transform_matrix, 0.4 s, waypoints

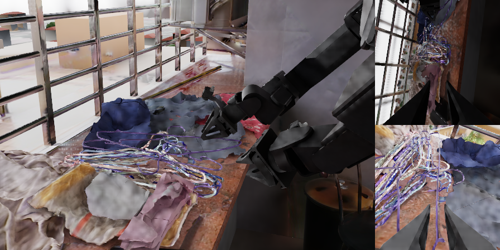R 428 1 106, 75 6 -66, 22 -96 17, 29. L 261 268 147, 75 -44 -49, -60 -14 -79, 33. Camera 132 1018 492, 31 -90 -32, -95 -32 0
right matrix: 0.620 0.222 0.752 0.428 0.270 -0.961 0.060 0.001 0.736 0.166 -0.656 0.106; gripper: 0.029
left matrix: -0.277 -0.597 0.752 0.261 -0.888 -0.140 -0.438 0.268 0.367 -0.790 -0.491 0.147; gripper: 0.033

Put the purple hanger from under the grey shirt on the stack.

right matrix: 0.587 0.322 0.743 0.406 0.294 -0.940 0.175 -0.028 0.754 0.116 -0.647 0.146; gripper: 0.030
left matrix: -0.280 -0.600 0.749 0.260 -0.888 -0.134 -0.439 0.269 0.364 -0.789 -0.496 0.147; gripper: 0.034
